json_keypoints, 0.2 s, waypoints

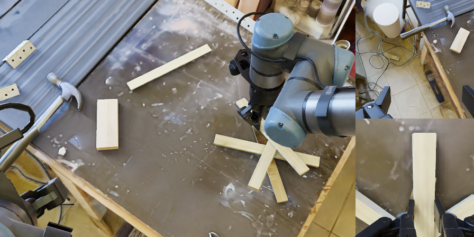R 412 -197 32, -17 1 -99, -3 -100 0, 26. L 373 341 416, 46 0 -89, 1 -100 0, 87. Camera 120 239 1008, 38 -24 -89, -54 -84 0
{"right": {"points": [432.4, -198.2, 150.5, 412.9, -174.0, 32.3, 411.4, -220.3, 32.1]}, "left": {"points": [317.5, 340.6, 522.3, 373.8, 287.1, 416.2, 372.8, 394.5, 415.9]}}

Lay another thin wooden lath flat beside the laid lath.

{"right": {"points": [432.2, -197.9, 200.5, 412.5, -187.1, 82.2, 411.8, -207.1, 82.2]}}
